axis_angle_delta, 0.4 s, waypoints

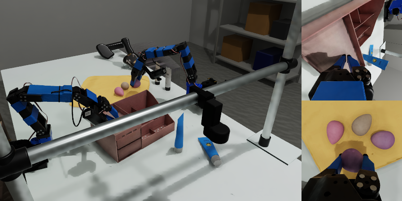R 219 -128 78, 27 25 -93, 51 -86 -8, 35. L -54 60 115, -15 -69 -71, -16 -69 71, 6. Camera -674 271 554, 76 -41 -51, -47 -88 0

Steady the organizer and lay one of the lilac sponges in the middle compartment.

right position: -10.2 2.2 5.9; rotation: 0.49 0.85 0.20 6.6; gripper: 1.2
left position: 0.2 0.4 -0.8; rotation: 0.98 -0.22 -0.01 0.1; gripper: 0.5
